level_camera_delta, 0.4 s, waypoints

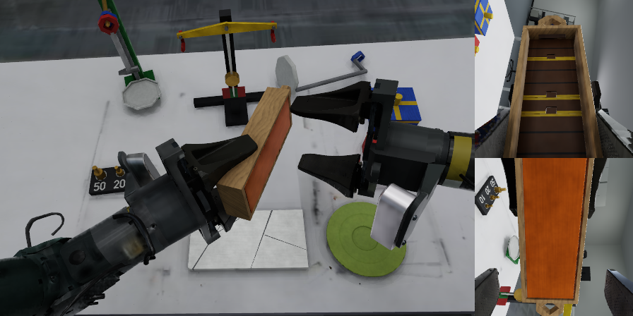R 62 323 222, -92 17 36, -12 -98 16, 84. L -12 328 191, 84 -1 55, -11 -98 16, 59. Camera 569, -6 85 52, 100 7 0

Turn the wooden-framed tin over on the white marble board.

R457509514499500501499 L500500500500500500490
